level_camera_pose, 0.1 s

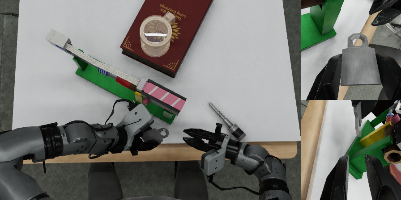R 94 861 68, -89 32 32, 2 -68 74, 20. L 6 844 66, 71 70 8, 47 -38 -79, 42. Camera 952, 0 98 18, 100 0 0
R523715267411532532502432574020 L501711266571570508547462421042

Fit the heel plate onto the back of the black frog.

R521714265408522531505426567021 L503709267572569509546462420000
